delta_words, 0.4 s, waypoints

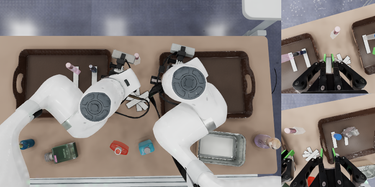R 121 742 118, 4 98 21, 98 0 -20, 38. L -51 776 135, 10 92 37, 96 0 -27, 23. Camera 854, 3 99 10, 100 -3 0

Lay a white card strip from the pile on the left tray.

R left 101 down 63 near 14 tipaway 10 cw 9 tipright 3 close 1 L left 139 up 53 away 31 ccw 7 close 23
